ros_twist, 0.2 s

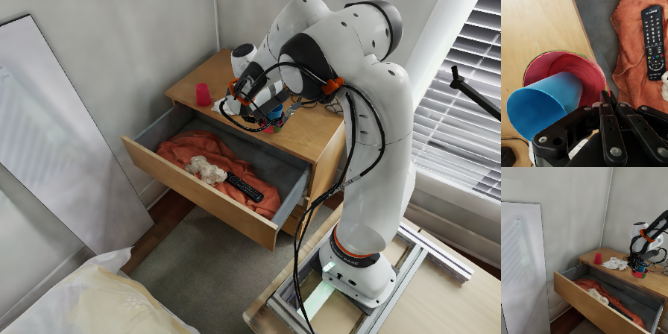R 531 -195 96, -3 -23 -97, 18 96 -23, 4. Camera -41 436 888, 44 -44 -78, -71 -70 0

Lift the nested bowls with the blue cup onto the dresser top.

twist: {linear: {x: 0.039, y: -0.130, z: -0.014}, angular: {x: -0.11, y: -0.07, z: 0.00}}
gripper: {position: 0.000}
